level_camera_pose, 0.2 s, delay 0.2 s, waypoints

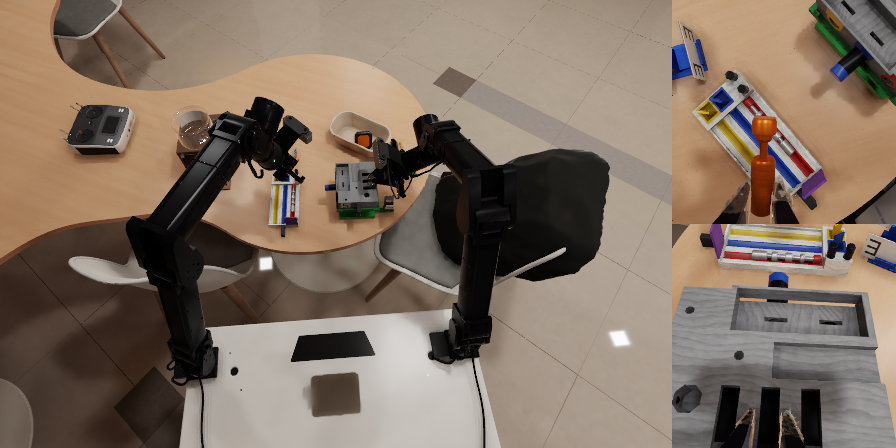R 89 822 570, -80 60 -3, -4 0 100, 14. L -131 733 541, 21 91 35, 74 8 -67, 11. Camera 927, -1 88 47, 100 1 0
R522705392420560497496500600014 L467683385521591535574508433011

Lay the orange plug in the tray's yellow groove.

R523706392421562497496500600014 L462693380512592538592504462007
